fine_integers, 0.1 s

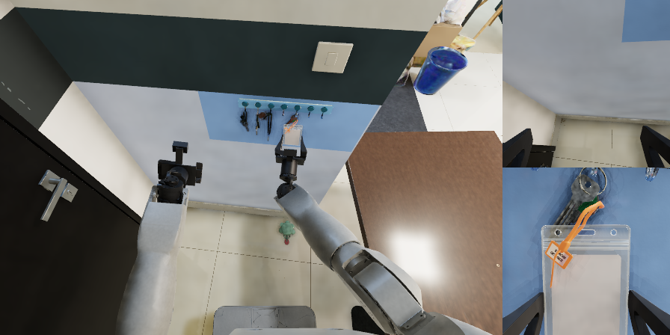R 718 -91 195, 96 -14 25, -16 -98 8, 67. L 595 292 214, 78 9 -62, -2 -98 -17, 89. Base. Camera 161 58 941, 50 0 -86, 0 -100 -1
71779,-9136,19518,18193,-490,23351,6681,59533,29200,21437,-26989,1452,-12875,8882,0,0,0

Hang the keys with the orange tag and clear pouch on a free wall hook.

71713,-9087,19476,18192,-476,23368,6096,59533,29200,21437,-26986,1445,-12874,8882,-31,-19,-3
